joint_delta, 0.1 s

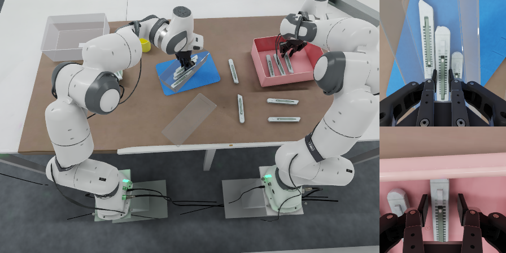R joints -19 26 9 -103 -5 128 -10, 635 -514 20, -1 1 -100, 6 -100 -1, 42. L joints -19 29 -22 -95 13 122 9, 561 37 48, 0 1 -100, -78 -63 -1, 22. Camera -156 20 1026, 37 0 -93, -4 -100 -2

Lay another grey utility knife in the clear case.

R502491497487498509498499 L501506500502499504499478
